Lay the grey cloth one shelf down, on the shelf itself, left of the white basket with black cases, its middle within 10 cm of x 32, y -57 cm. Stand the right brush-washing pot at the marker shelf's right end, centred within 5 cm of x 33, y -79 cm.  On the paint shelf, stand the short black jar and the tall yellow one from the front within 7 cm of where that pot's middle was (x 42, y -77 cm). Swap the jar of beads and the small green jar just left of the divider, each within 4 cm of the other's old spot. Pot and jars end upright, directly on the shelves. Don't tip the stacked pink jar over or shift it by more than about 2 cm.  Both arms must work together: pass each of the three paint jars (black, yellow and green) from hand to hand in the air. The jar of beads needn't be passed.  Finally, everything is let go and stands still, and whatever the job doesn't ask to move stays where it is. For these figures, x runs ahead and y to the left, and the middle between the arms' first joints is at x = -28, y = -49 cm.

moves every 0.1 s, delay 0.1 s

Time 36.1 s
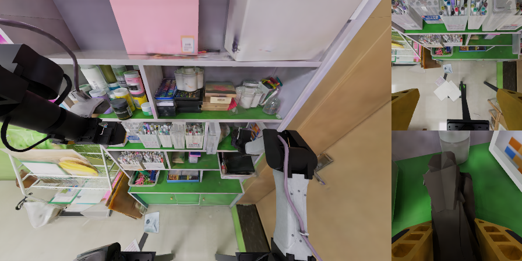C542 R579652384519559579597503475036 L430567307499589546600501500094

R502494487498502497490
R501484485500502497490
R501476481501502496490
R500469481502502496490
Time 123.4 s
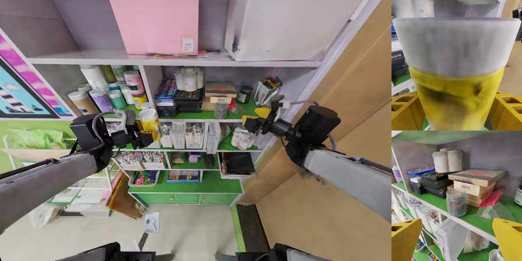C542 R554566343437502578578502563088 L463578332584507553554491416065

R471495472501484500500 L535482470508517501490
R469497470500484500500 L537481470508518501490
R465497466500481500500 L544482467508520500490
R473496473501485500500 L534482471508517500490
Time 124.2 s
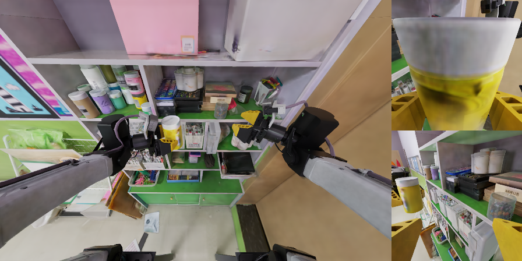C542 R537564328417501556556502583088 L487578321596506526526491404065

R474498471501485500500 L529483474507516499490
R470500468500483500500 L530484475507516499490
R465500465500481500500 L535484474507518498490
R467499467501482500500 L528483479507515498490
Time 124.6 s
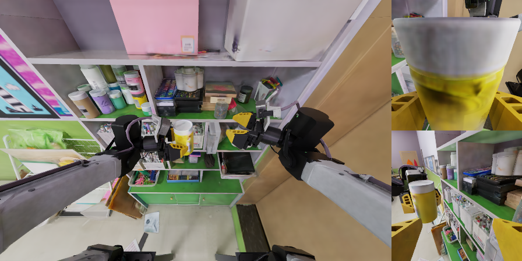C542 R528563321409501542542502591088 L497579314599506512512491401065

R473501471501485500500 L518482485507511498490
R478502475500488500500 L511479489507509498490
R482501479500490500500 L509478491508508498490
R485500482501491500500 L509478491508507497490
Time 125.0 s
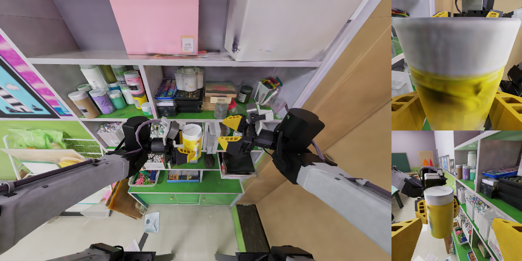C542 R520563314405501530530502595088 L501580312600506506506490401065

R488501485500493500500 L507478491508507497490
R490501486500494500500 L505479492507506498490
R491501487500495500500 L503480493506505498490
R491501487500495500500 L502479493507505498490
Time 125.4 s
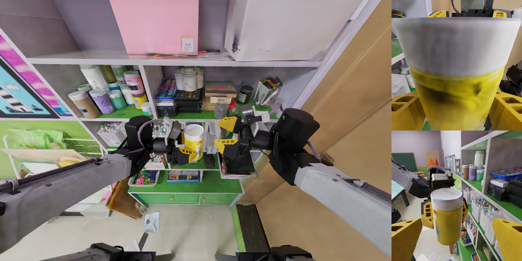C542 R517563312403501525525502597088 L503580311600506504505491401065

R491501487500495500500 L502478493508505497490
R491502488500494500500 L502478493508505497490
R494501489500495500500 L502481494506505498490
R496501491500496500500 L501486494504503499490
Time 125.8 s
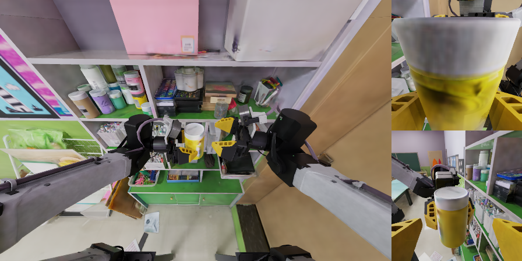C542 R514563310402501522522502598088 L503576310600505501501495400065

R498501493 L500491495502502499490
R498501493 L500495496
R498501493 L500496498
R498501494 L500498499
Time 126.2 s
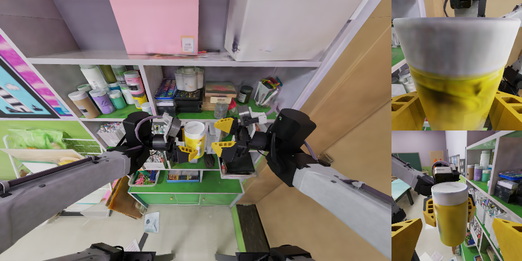C542 R514563310402501521521502598088 L503575309600504499499497400065

R498501494
R499500496
R500500497
hold
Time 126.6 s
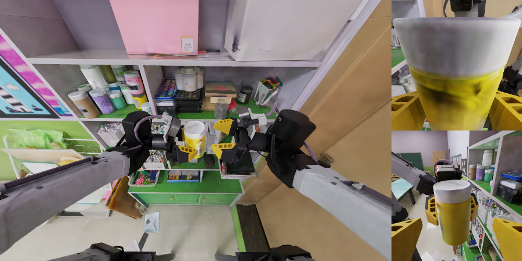C542 R514564308402501519519502598088 L503574309600504499499497400065

hold
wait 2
R494500501500499500500
R488500501500498500500
R482501502500497500500
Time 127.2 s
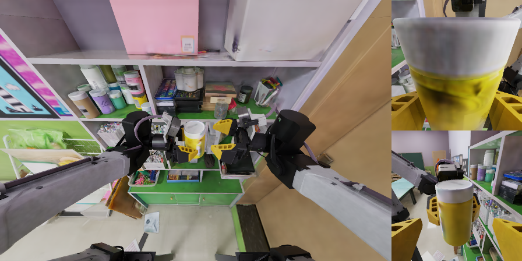C542 R512564307401501516516502599088 L503574309600504499499497400065

R479501506500497500500
R478501510500498500500
R480499513501499500500
R487494513
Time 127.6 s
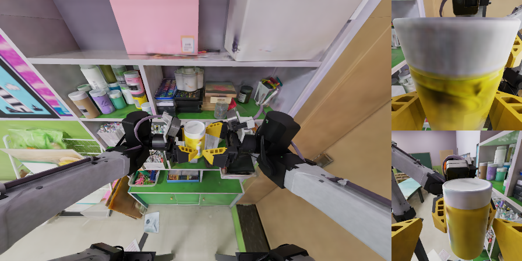C542 R505566305400501509509504600088 L503574309600504499499497400065

R489492513503502500500
R489492513503502500500
R488493513503502500500
R489494511
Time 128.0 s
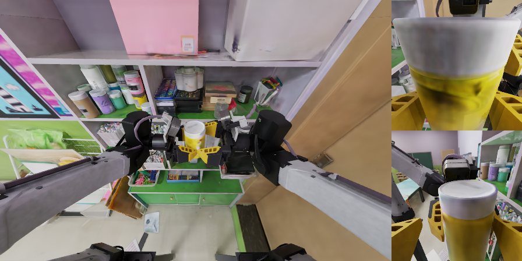C542 R502566306400501508508503600088 L503574309600504499499497400065

R490494511
R490494510502501501500
R489494511
R490494510501500500500
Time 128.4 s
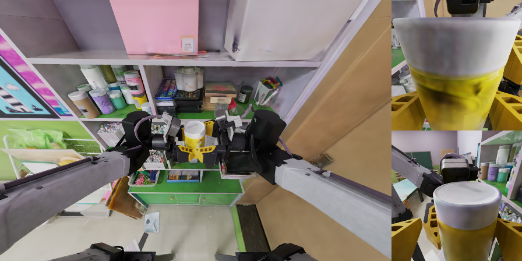C542 R499566307400501509509502600088 L503574309600504499500497400065

R493494510
R495493509
R497494509
R497494509
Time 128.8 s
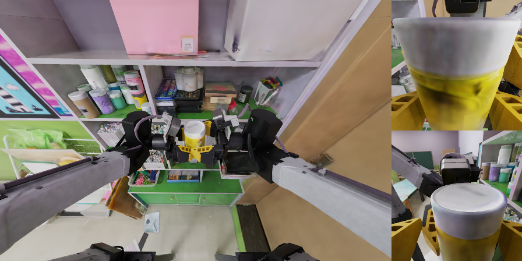C542 R498566307400502508508502600088 L503574309600504500500497400065

R497494509
R497494509
R498496507
R499498504
R500499503
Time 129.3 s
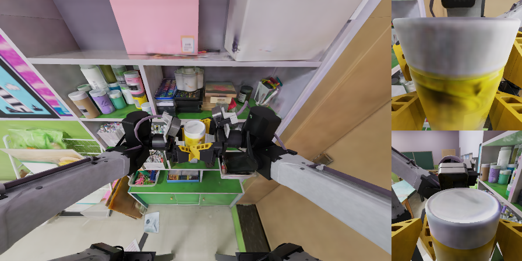C542 R497565308400501508508501600088 L503574309600504500500497400065

R500499502
hold
hold
hold
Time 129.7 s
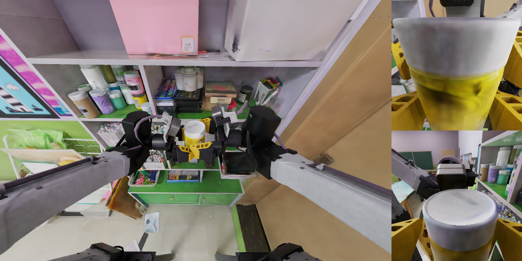C542 R497565309400501508508501600088 L503574309600504500500497400065

hold
R500500500500500500465
R500500500500500500465
R500500500500500500483
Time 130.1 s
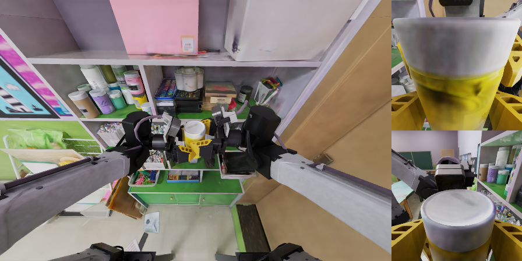C542 R497565310400502510510501600065 L503574309600504499499497400065

R500500498500499500488
R500500498500499500488
R500500499500499500488
L500500501500499500522
L499500501500499500522
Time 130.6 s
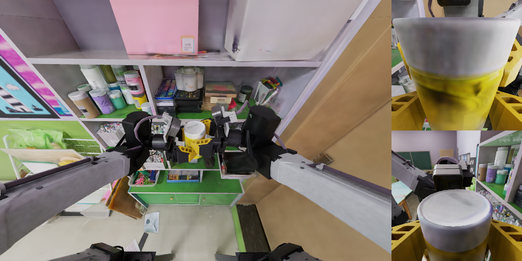C542 R497565310401502510510502599065 L503574309600504499499498400070

L499501501500499500516
R500495497 L500504502
R501494497 L500505502
R501494497 L500505502
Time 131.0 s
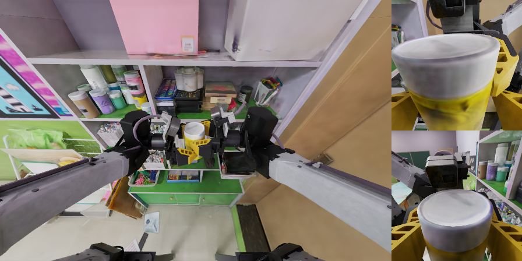C542 R497566310401503510510504599065 L503573309600503499499499400084

R506494497 L495505501
R512493497 L490505501498498500500
R525492500502502501490 L478506501498496501500
R538491503502505501490 L467506502499494501500
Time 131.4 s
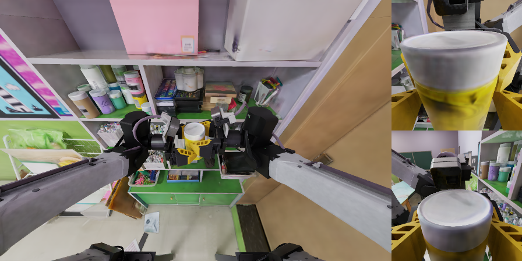C542 R499566310400502508508503600065 L501575310600504502502496400084

R543491507502511501490 L461501505502492501500
R541494509500514500490 L461499508504491502500
R533500508498514500490 L467500507504493502500
R531503512498516500490 L469496513507491503500
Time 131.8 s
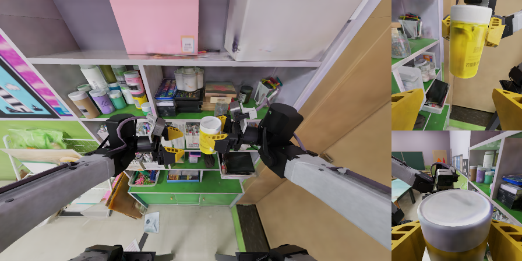C542 R512562313402501521521500598065 L488578314598508516517488402084

R532504515497519500490 L469490519509490505500
R530504516497519500490 L471486521509490505500
R531503518498521501490 L469486525511488506500
R532504519498522501490 L467490527508487507500
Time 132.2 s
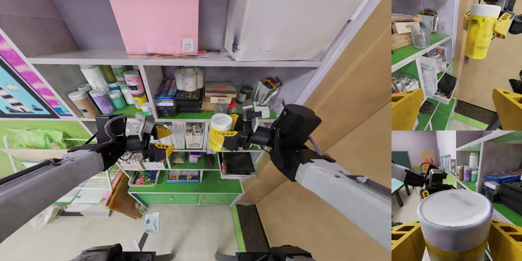C542 R520561317406501534534499594065 L478577319595512528529491405084

R532504519497522501490 L466495528505486506500
R533502520497522501490 L464496530505487506489
R533502519497522501490 L462498530503488506489
R534503520497523501490 L460498530502488506492
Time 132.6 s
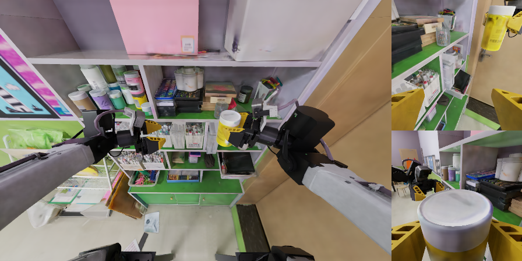C542 R528561322414501551551498586065 L467577327589517542544492411076

R526504514497518501490 L473496521504493505500
R527504514497518502490 L472496520503494505500
R529504515497519502490 L468496521502494504500
R534504517497522502490 L460496526503493505500
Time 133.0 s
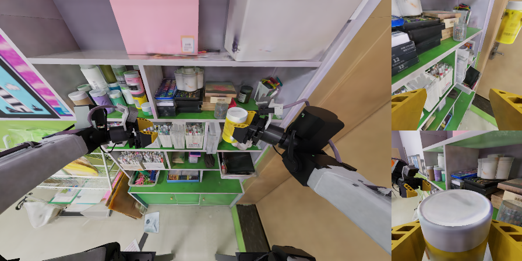C542 R534561326422501563563498578065 L457577334584521550553493415076

R528503513497518502490 L471497519503496504500
R529503513497518502490 L472497519504497504500
R531503514497519502490 L468496520503496504500
R535502516497522502490 L460496524503495504500
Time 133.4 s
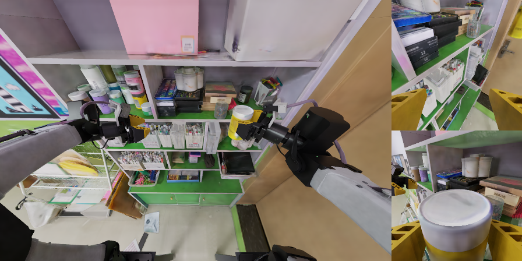C542 R541561331432501573573499568065 L447577340580524555558493419076

R529501512498518502490 L470497517503496503500
R530499513499519502490 L471497517503497504500
R532498515499520502490 L468497519502496503500
R537497518499522502490 L460497524502495504500
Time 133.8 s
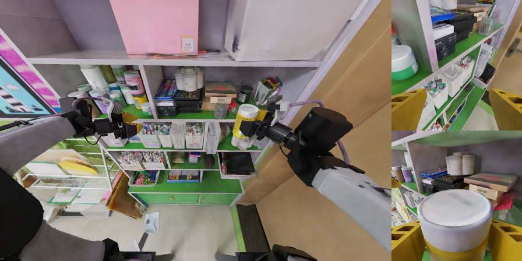C542 R547561334443503582582499557065 L437577345576527560563495423076

R531497514499518502490 L470499517501496503500
R533496517500519502490 L471499518502496503500
R535496520500521502490 L468498521502496503500
R538496523500522502490 L463499523500495503500
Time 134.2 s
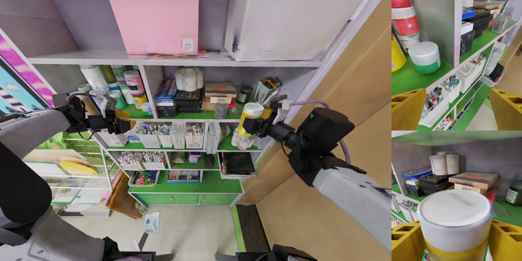C542 R554563338455504589589500545065 L428577351571529564568496427076

R545492529501526502490 L470503527500496502500
R547487531502527502490 L480504530501497502500
R542485526503524502490 L489502525
R539486523503523502490 L495501520
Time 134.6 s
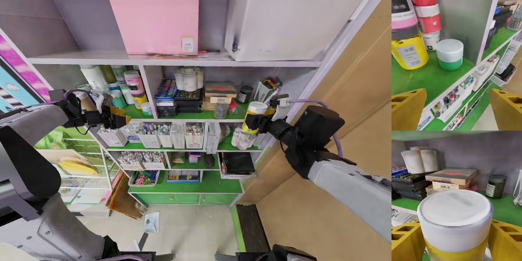C542 R563564346474506596597500526065 L419578359567532568572498430076

R535487521503521502490 L500500515
R532487520503519501490 L503500514
R529487517504517501490 L504500512
R524485514504514501490 L503501511
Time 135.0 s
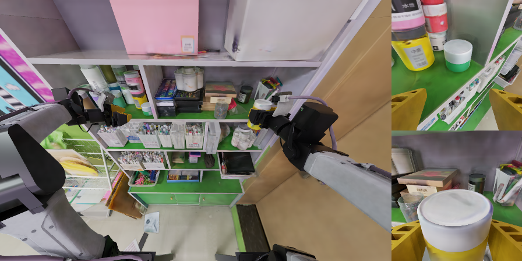C542 R571565352489507599599499511065 L419578363566532568572498431076

R518485509504511502490 L502501509
R515485508504509502490 L501500507
R513485508504508502490 L501499506
R513486509504508502490 L501499505
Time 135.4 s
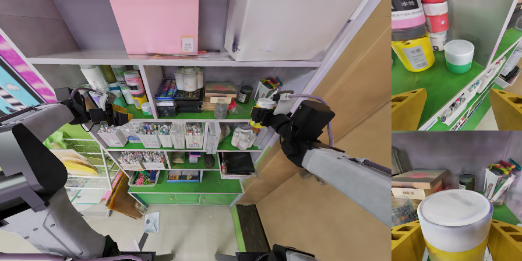C542 R575565354496507600600499504065 L419579363566532568573497431076

R513486509504508501490 L501499505
R513485509504508501490 L501500505
R511485508504507501490 L502500504
R509485506504506501490 L502500502
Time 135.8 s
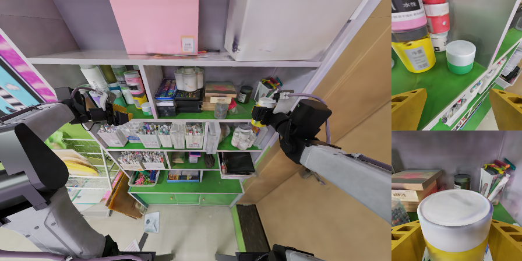C542 R577565356501507600600499499065 L419579364566532568572498431076

R507485504504505502490 L502498501
R506485503504504502490 L501497500
R505486503504504502490 L501498500
R505486503504503502490
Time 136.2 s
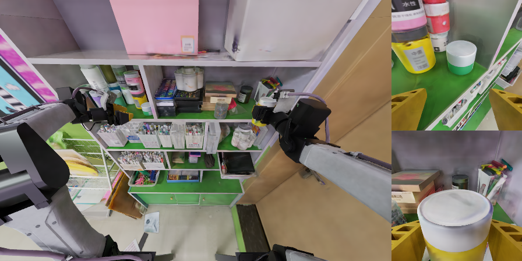C542 R578564356503506600600499498065 L420579365566532568572498431076

R504488502504503501490
R503493501502502501490
R502498500
hold
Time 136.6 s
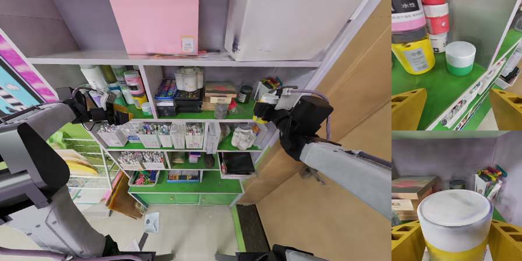C542 R579561357505503600600500495065 L420579365567531568572497430076

hold
hold
R500501505 L504502502
R500501509 L507503505
R500502519 L516509509
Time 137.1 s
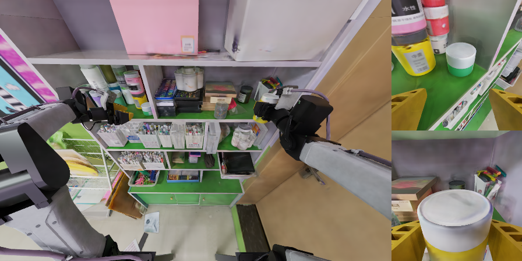C542 R579561358505503600600500495065 L420578366567530568571500430076

R500502525 L522515513496499499500
R500501534 L524522514494498499500
R501500538 L521525515492496499500
R501499530 L511525511492495499500
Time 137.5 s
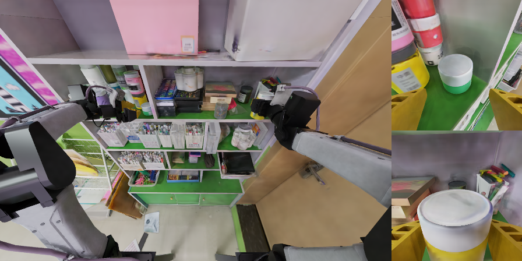C542 R579562369505504600600500495065 L430577371569528567569504427076

R501499530 L507526511492495499500
R502498533 L506525512493495499500
R501498533 L507524511493496499500
R501502534 L508523511493496499500
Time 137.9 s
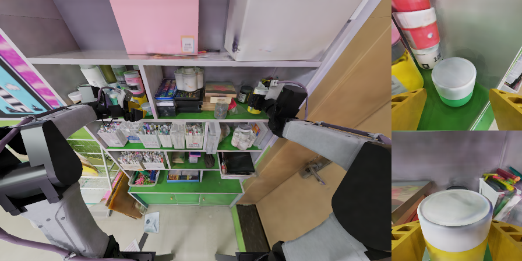C542 R580561381505503600600500495065 L434581375569529567569501428076

R501504535 L506521512494496500500
R501503526 L502517509495496501500
R501506521 L502514510496496501500
R501507519 L502509511498496501500
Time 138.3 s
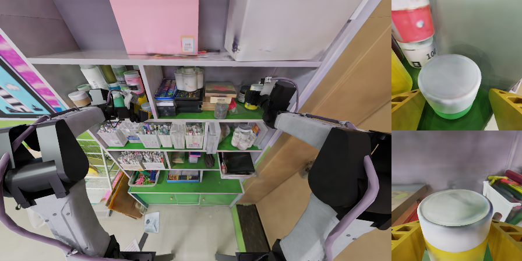C542 R580563391505504600600500495065 L437586378569530565569497428076

R500504514 L501506510499496502500
R500508512 L499504506498496502500
R499509511 L496503504499496502500
R500509511 L494502504499496502500
